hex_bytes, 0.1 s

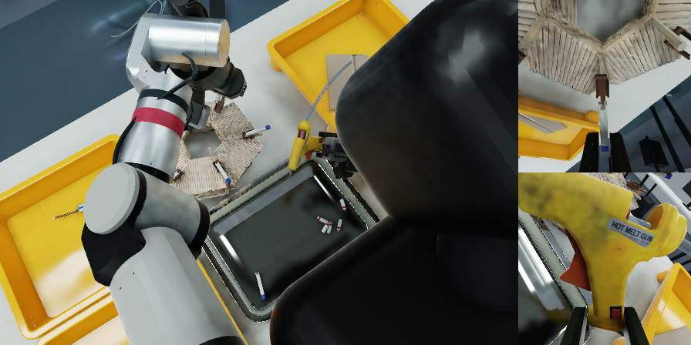R 135 805 352, -75 54 38, 12 -46 88, 29. L -74 715 445, 14 94 30, -91 0 42, 6. Camera 891, 0 94 34, 100 0 0

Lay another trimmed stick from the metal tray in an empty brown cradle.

800800800800800800FFF8087FD830800800800FFF
